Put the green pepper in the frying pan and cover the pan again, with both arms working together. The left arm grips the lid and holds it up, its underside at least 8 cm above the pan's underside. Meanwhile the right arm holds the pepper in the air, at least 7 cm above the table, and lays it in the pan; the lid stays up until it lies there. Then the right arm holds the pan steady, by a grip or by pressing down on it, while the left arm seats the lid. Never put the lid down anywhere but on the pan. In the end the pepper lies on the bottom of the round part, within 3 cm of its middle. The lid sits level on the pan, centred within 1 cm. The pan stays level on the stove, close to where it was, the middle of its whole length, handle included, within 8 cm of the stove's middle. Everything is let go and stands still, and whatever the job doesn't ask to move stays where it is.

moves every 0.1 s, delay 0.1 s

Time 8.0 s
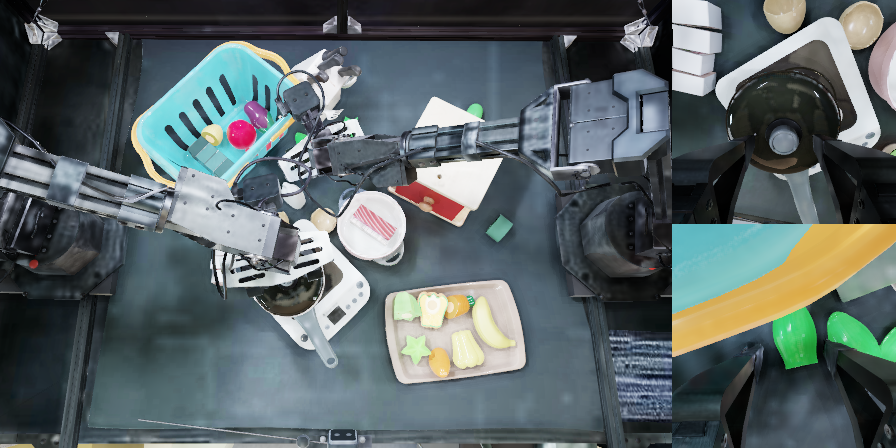C574 R484696337471584546586501552031 L479676274501600500404501473034

R501502500500500499479 L500501500500500500476
R502503500500500498486 L500500500500500500487
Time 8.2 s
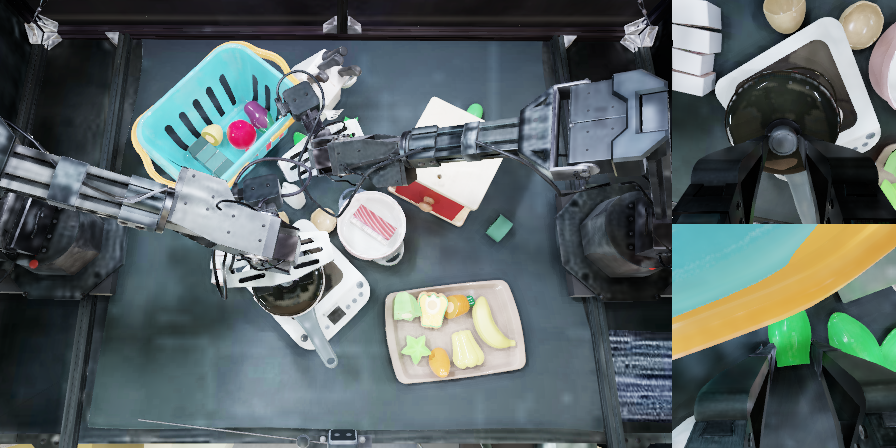C574 R484696337471584546586501552025 L479677274501600500404501473023

R502503500500500499486 L499501501500500501487
R502503499500500499486 L500500500500500500487
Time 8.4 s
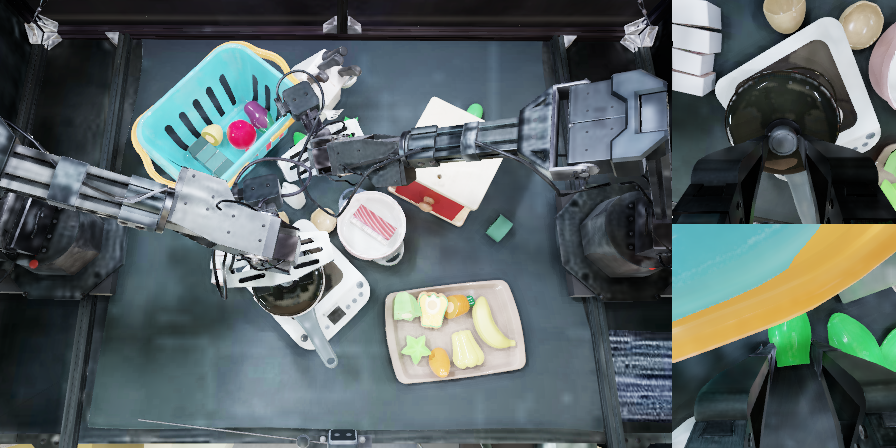C574 R484696337472584546586501552025 L479677274501600500404501473023

R502500499 L500498501
R502499499 L500495500
R501492498 L500484500
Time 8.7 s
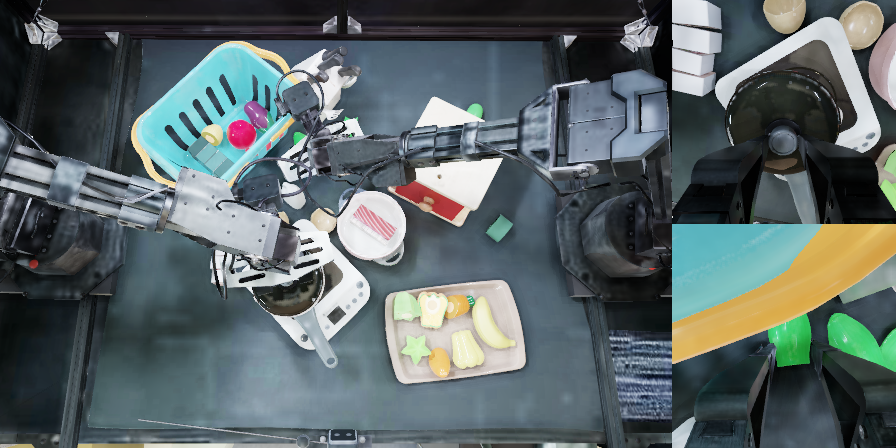C574 R484696338472584546586501551025 L479677274500600501404501473023

R500486498 L501473500
R501478497 L499461501
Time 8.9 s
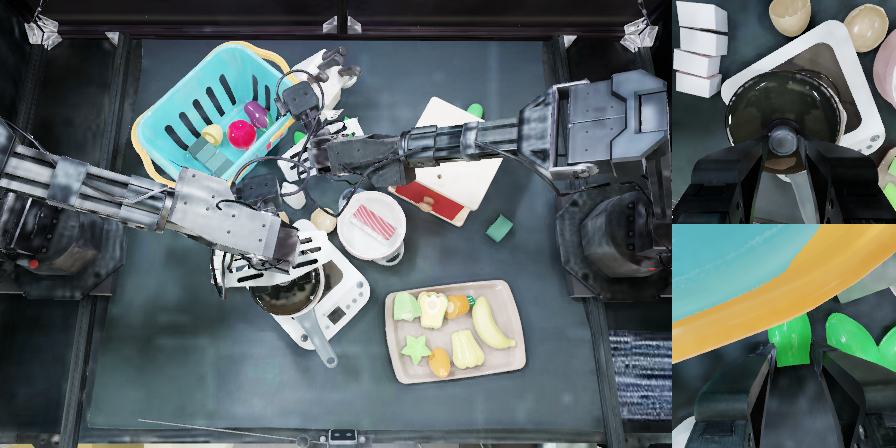C574 R484696338473585546586499552025 L478675274498600501404498473023

R500469494 L496452501499500497490
R502464488 L484458504499500497490
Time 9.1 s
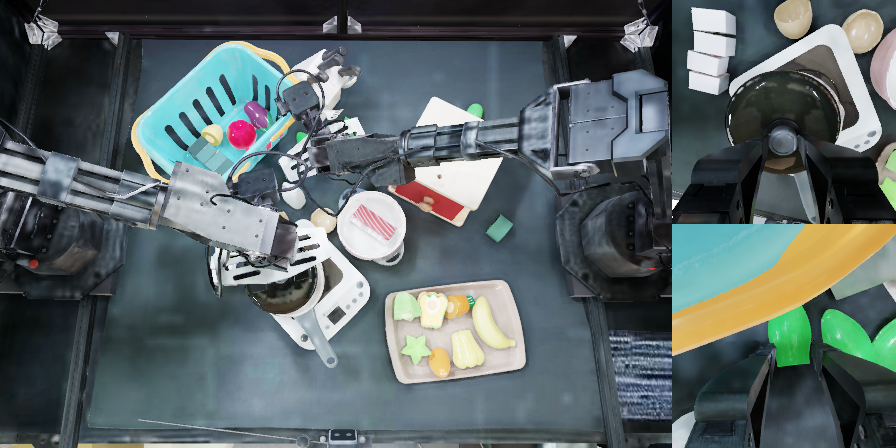C574 R486695337476586546586497551025 L477669275498600501404498473023

R501459482500498504490 L474466506499500497490
R501464480500497504490 L474476507
